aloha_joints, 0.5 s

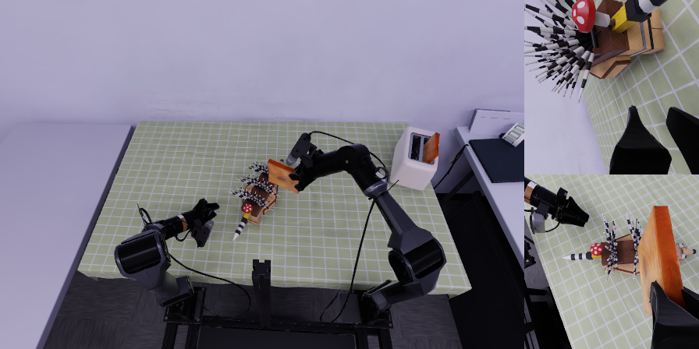R joints 27 87 -93 24 67 -37, 303 -46 303, 30 56 -77, 88 -47 0, 10. L joints 25 84 -21 90 -57 53, 283 226 99, 61 -62 -50, -35 35 -87, 31. Camera -195 18 1016, 57 4 -82, 3 -100 -2
[0.432, 1.466, -0.368, 1.568, -0.995, 0.922, 0.31, 0.468, 1.510, -1.616, 0.418, 1.169, -0.651, 0.10]

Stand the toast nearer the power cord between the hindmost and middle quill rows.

[0.432, 1.466, -0.368, 1.568, -0.995, 0.922, 0.32, 0.497, 1.496, -1.592, 0.447, 1.163, -0.687, 0.00]
